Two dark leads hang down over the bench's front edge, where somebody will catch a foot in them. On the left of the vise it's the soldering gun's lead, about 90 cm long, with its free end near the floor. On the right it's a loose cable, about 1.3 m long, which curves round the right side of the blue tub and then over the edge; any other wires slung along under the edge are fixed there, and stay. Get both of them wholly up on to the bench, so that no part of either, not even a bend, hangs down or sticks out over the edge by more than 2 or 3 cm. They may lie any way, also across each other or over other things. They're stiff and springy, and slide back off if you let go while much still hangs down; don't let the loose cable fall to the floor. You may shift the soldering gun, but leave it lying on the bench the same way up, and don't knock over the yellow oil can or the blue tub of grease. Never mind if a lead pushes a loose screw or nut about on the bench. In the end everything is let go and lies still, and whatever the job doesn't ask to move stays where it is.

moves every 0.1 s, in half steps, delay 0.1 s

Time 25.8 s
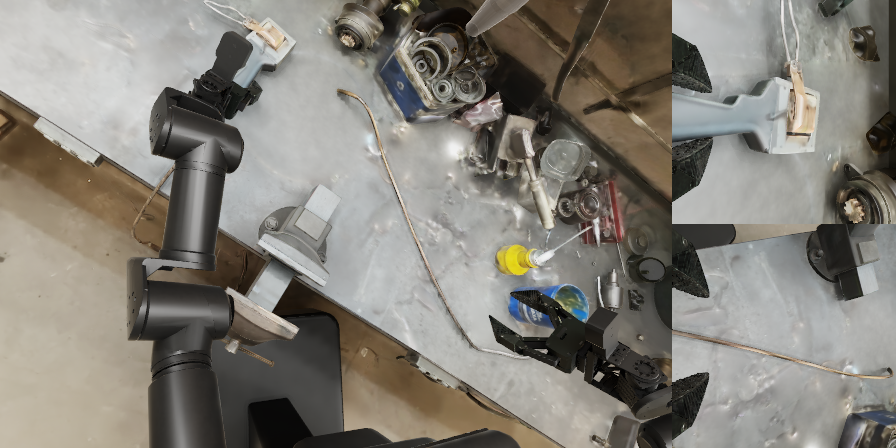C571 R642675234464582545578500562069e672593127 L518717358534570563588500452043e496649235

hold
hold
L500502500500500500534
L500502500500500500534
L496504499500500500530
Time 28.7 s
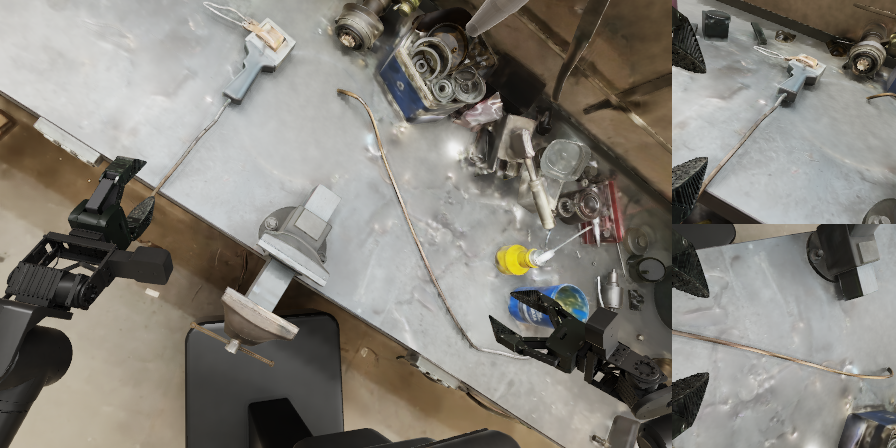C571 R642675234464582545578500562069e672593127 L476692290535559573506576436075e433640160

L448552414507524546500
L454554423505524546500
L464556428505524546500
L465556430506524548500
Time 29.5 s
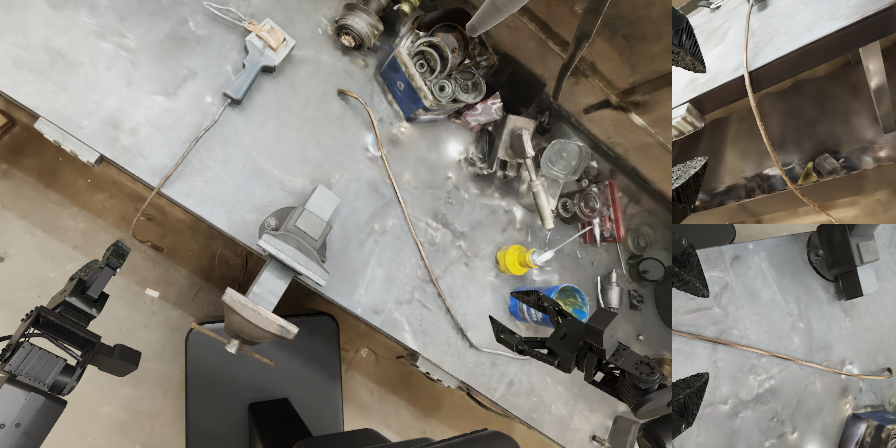C571 R642675234464582545578500562069e672593127 L457716260514569571427556460075e438636139

L494616468496524542500
L500630484493524541500
L510632500492524537500
L513632511489520531500
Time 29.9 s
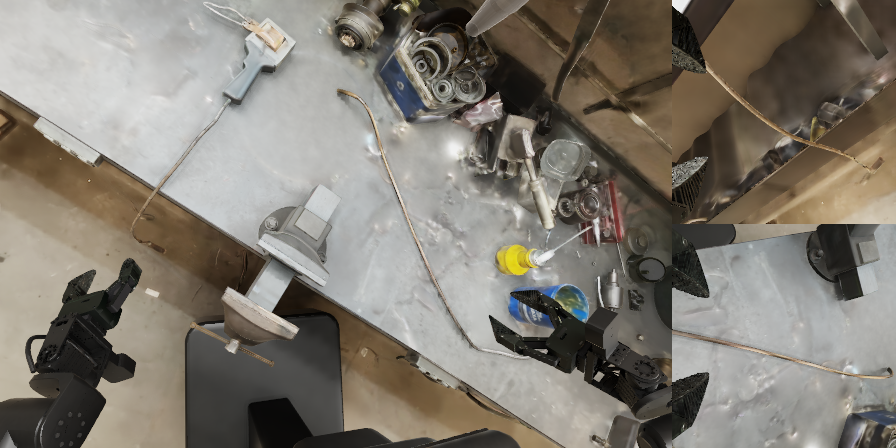C571 R642675234464582545578500562069e672593127 L456737257505573568409532472075e437639144

L514628523491518529500
L516622533494518528500
L518604531495514522500
L515586527494510518500
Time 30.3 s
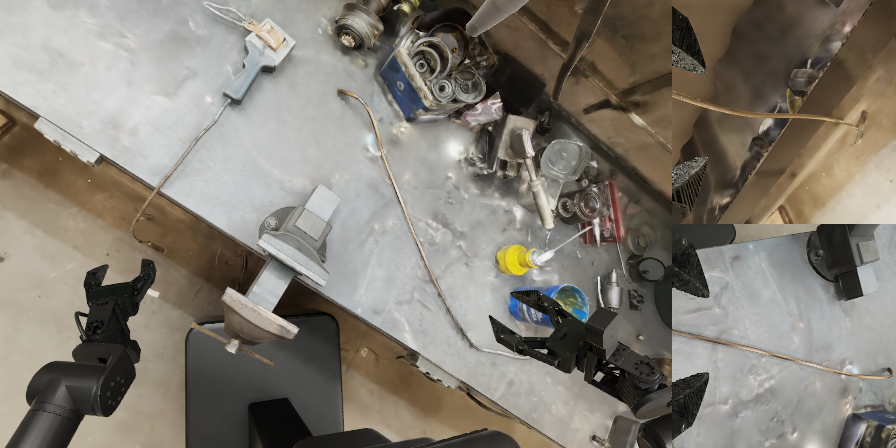C571 R642675234464582545578500562069e672593127 L458764259497578563402509484075e442655156

L507554521497508513500
L507534513498504507500
L504516507
L505506503
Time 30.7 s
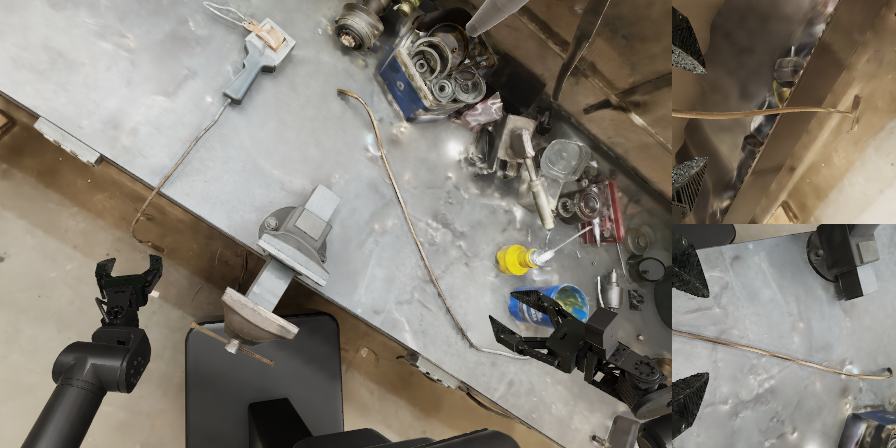C571 R642675234464582545578500562069e672593127 L459774262493579561401500489075e448663161

hold
hold
hold
L499508506500500500485
L498516511500500500485
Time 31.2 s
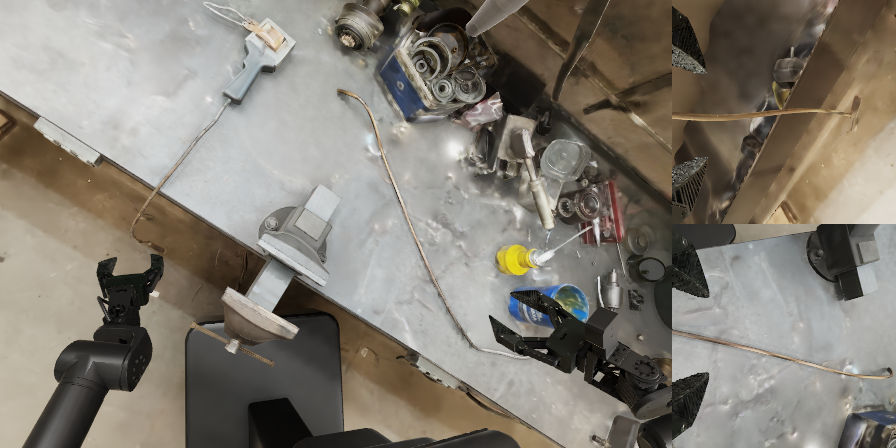C571 R642675234464582545578500562069e672593127 L459775263493579561401500489074e449665163

L496534528500500500488
L495548540500500500495
L494556551
L491560556
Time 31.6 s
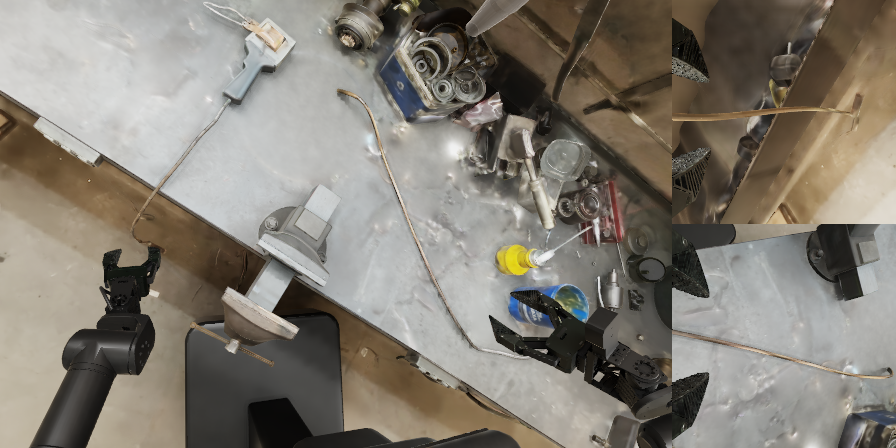C571 R642675234464582545578500562069e672593127 L458783268493579561401500489061e454670168

L491552549
L492542543
L493528531
L497518521
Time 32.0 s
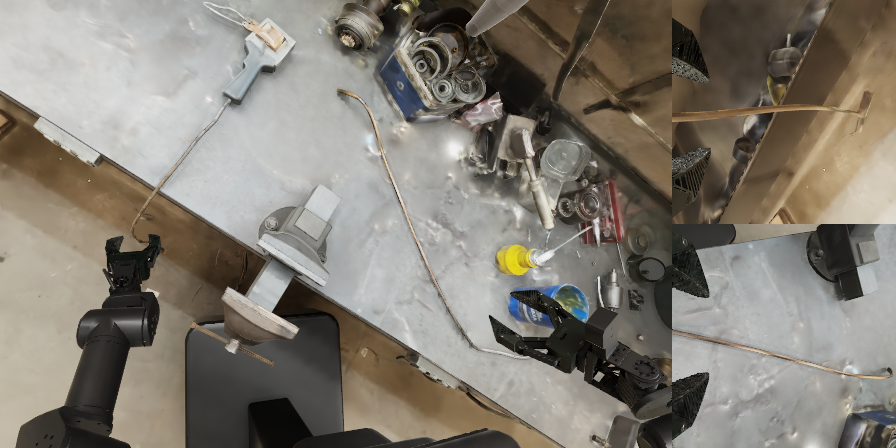C571 R642675234464582545578500562069e672593127 L457794277493579561401500489061e464676180

L498508511
L501502504
hold
hold
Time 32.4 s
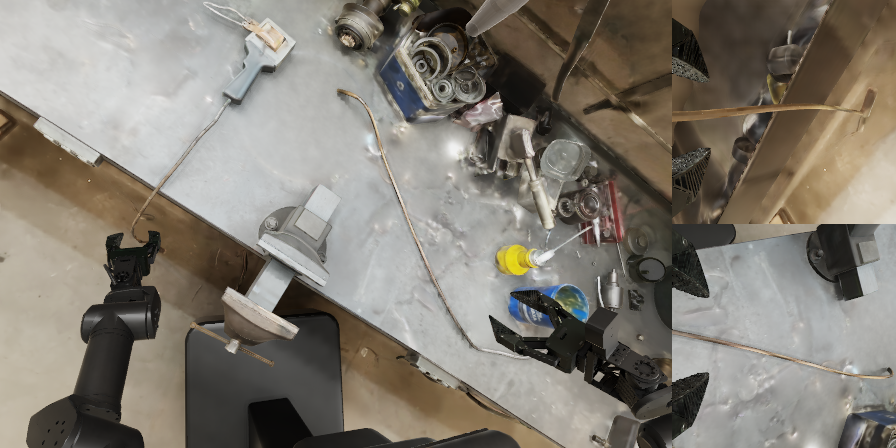C571 R642675234464582545578500562069e672593127 L456795278493579561401500489061e467677184

hold
L500498500502500500460
L500498500502500500460
L500502498500500500460
L500502498500500500465
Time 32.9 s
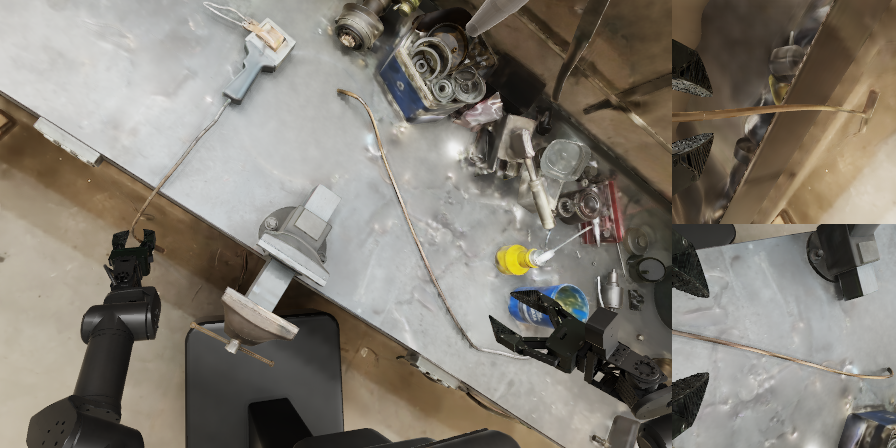C571 R642675234464582545578500562069e672593127 L456795279493579561401500489029e467677184

L500500500500500500477
L502500501500500500489
L502500501500500500494
L500500502500500500494
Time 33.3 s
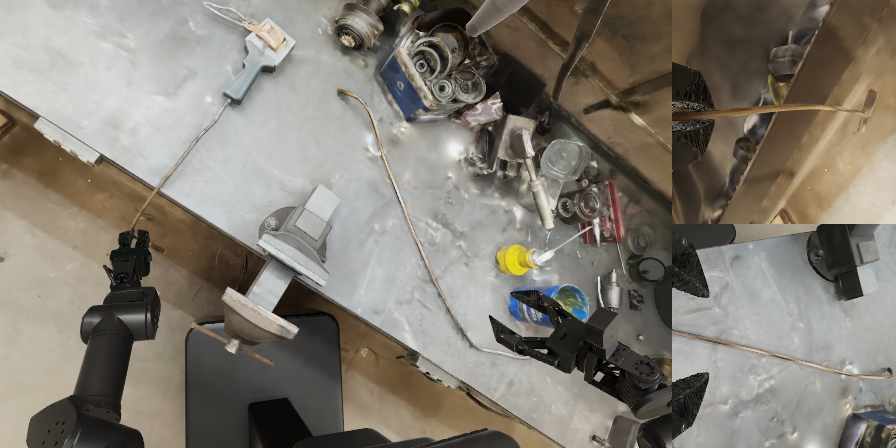C571 R642675234464582545578500562069e672593127 L456795279493579561401500489007e467677184

L500498500500500500494
hold
hold
hold
hold
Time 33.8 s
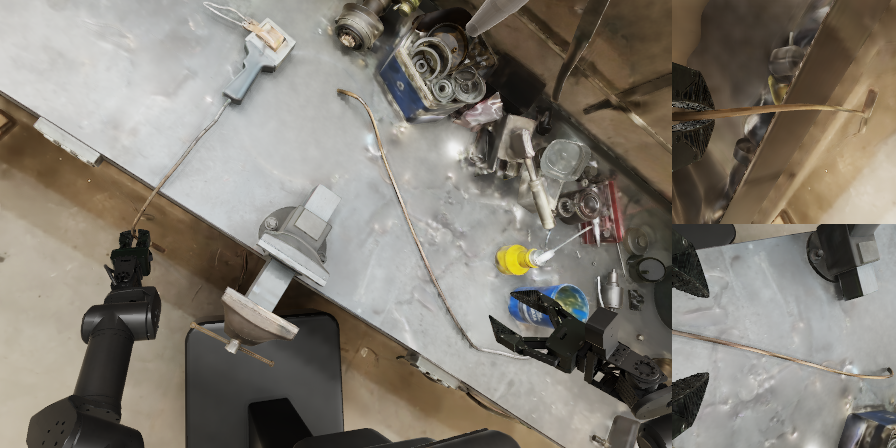C571 R642675234464582545578500562069e672593127 L457795279493579561401500489007e466677183

L497486495
L497472488501502498494
L494434477505502495494
L489406464504502493494
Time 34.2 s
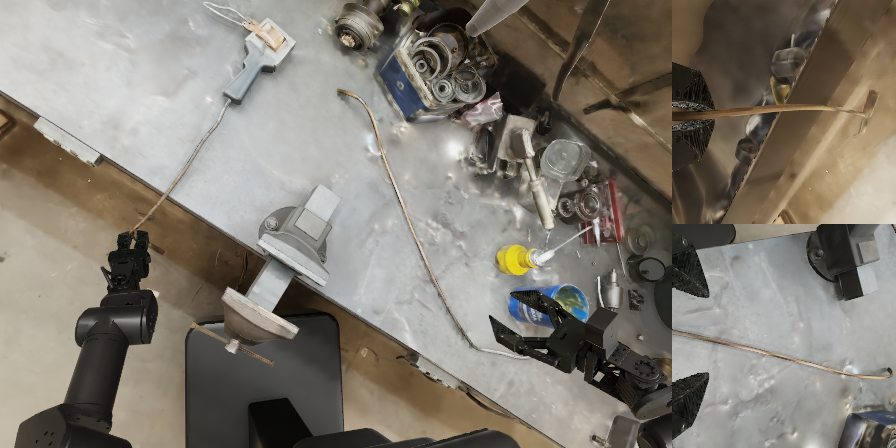C571 R642675234464582545578500562069e672593127 L456791277494578562401501489007e461674179

L490384457506506490494
L493376452506506490494
L493372456507504488494
L497372462507504486494
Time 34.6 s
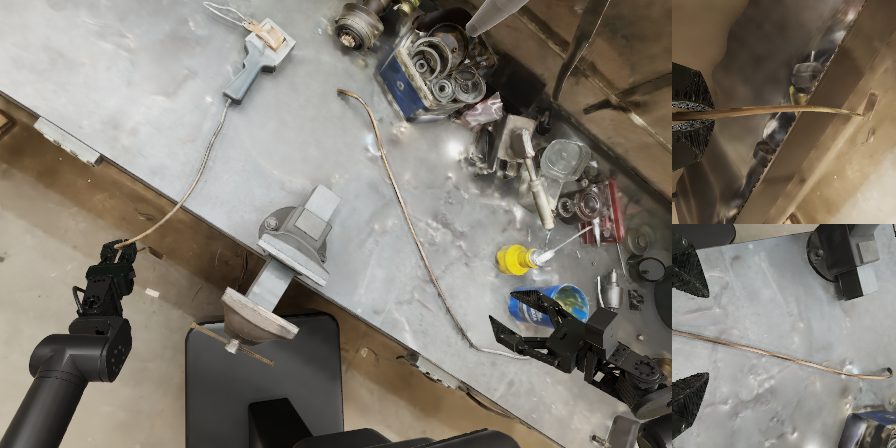C571 R642675234464582545578500562069e672593127 L454763268502575566401511491007e441653165

L497370470508502482494
L496374476507502478494
L502428481503504487494e466400521
L519458487501506487494e498476467
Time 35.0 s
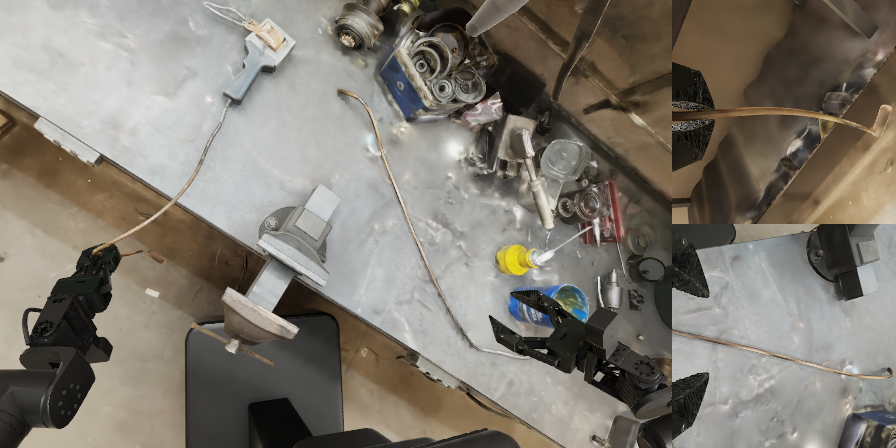C571 R642675234464582545578500562069e672593127 L452740265511570570403524491007e430631162

L507450486503498485494
L488400501509494479494
L494376501509496469494
L490358509512494466494
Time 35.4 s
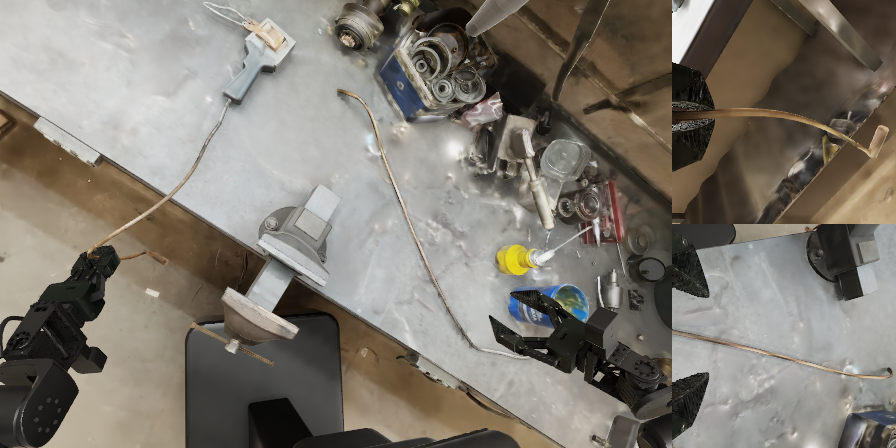C571 R642675234464582545578500562069e672593127 L454726263521567571408538492007e431627152

L494352516514494466494
L495356514512494464494
L497356515509496463494
L502356516509498463494
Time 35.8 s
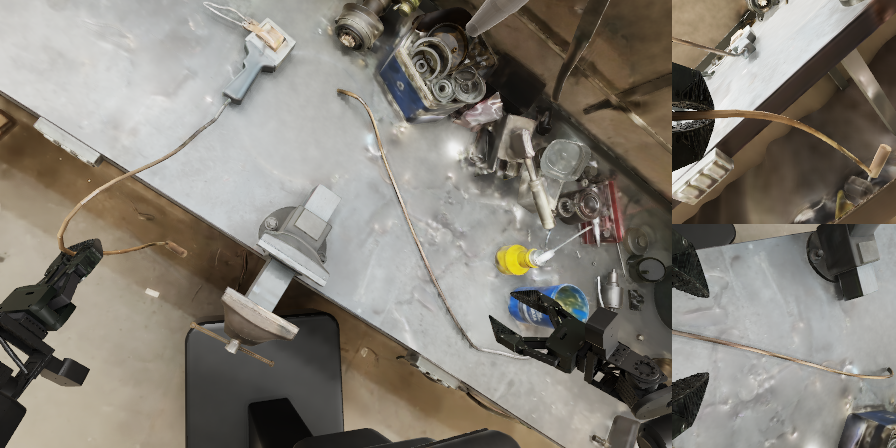C571 R642675234464582545578500562069e672593127 L455698265536554576423563492007e435626139

L505358519507498461494
L509362520505500460494
L514362523500504457494
L519364526497506455494
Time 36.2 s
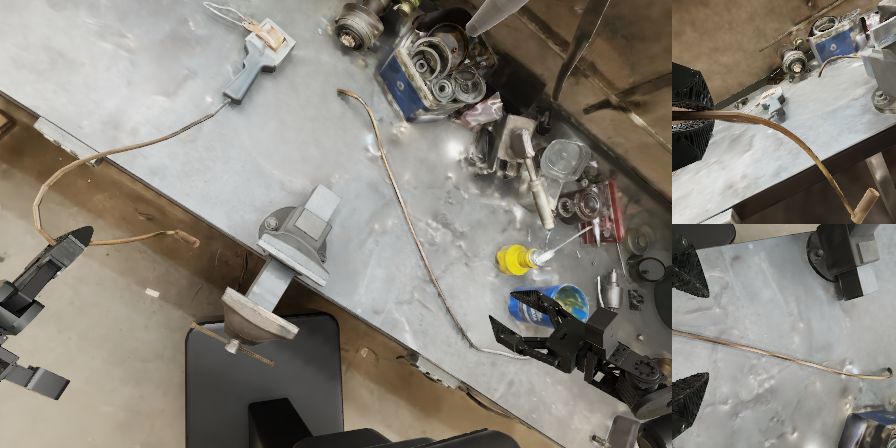C571 R642675234464582545578500562069e672593127 L459670267551538577447584493007e434623140

L524366529495506454494
L529372526493508452494
L540380536493508456494
L549390548492508459494
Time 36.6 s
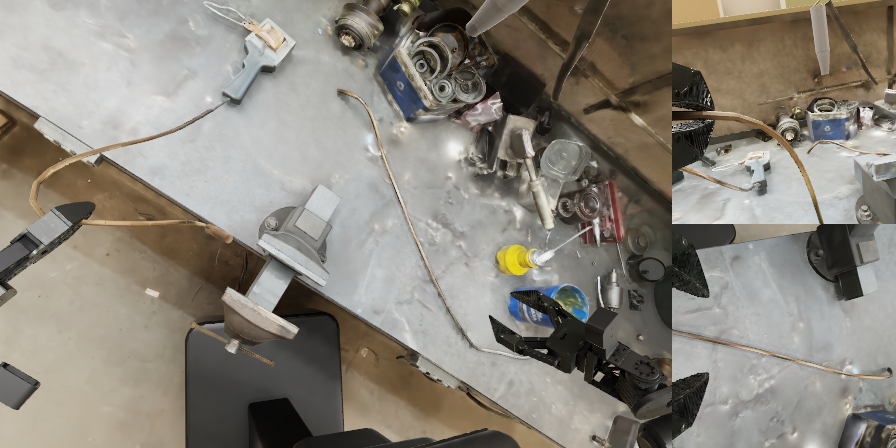C571 R642675234464582545578500562069e672593127 L467642272567521572480597490007e430619150

L569420565490508469494
L580448581491506480494
L595474586493506487494
L598492591493504496494
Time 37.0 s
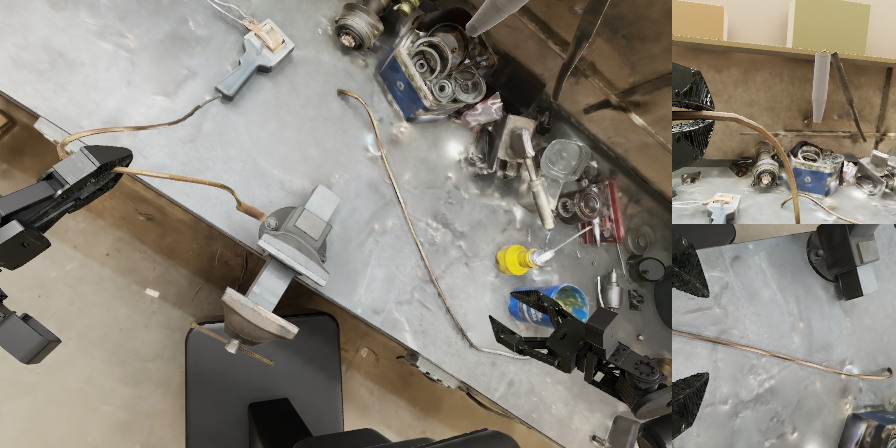C571 R642675234464582545578500562069e672593127 L481627287573511568500599484007e428616165

L602498590491504498494
L602496590493506498494
L600496591493506498494
L595498594493502498494
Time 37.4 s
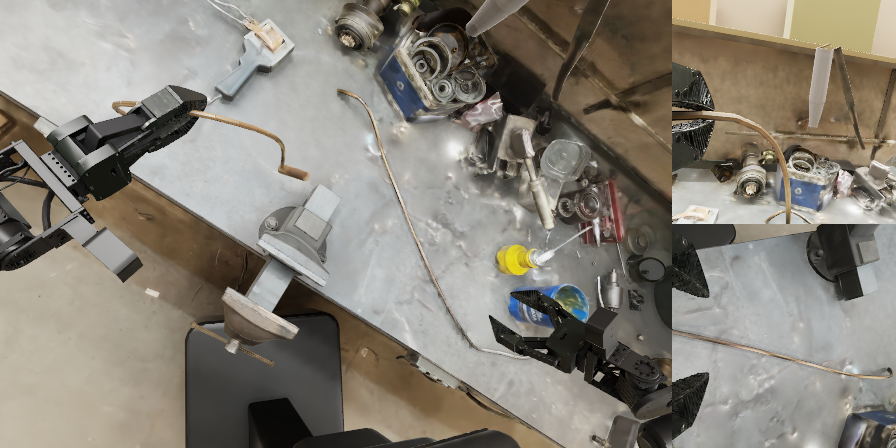C571 R642675234464582545578500562069e672593127 L501627306575514565502598478007e430612185

L598498591494504499494
L601498586492506500494
L610500572490506502494
L619504556491508504494
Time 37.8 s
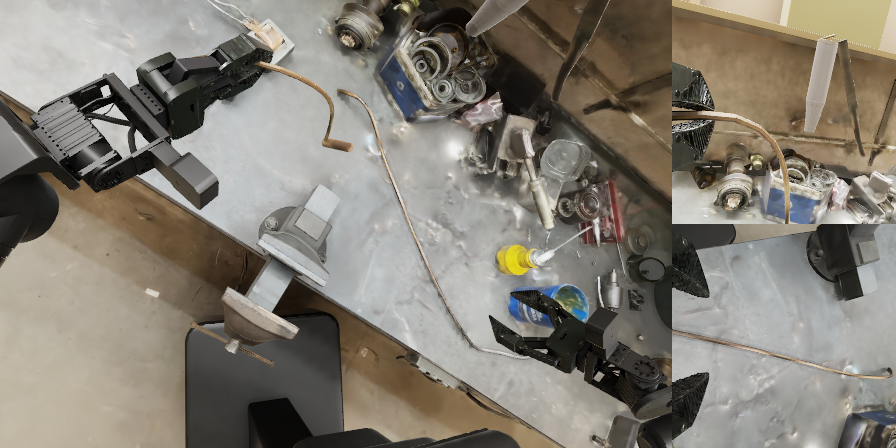C571 R642675234464582545578500562069e672593127 L522627325577517562501596472007e438608208

L630502528493514506494
L632500511494516510494
L633500486493518512494
L631496470495520512494
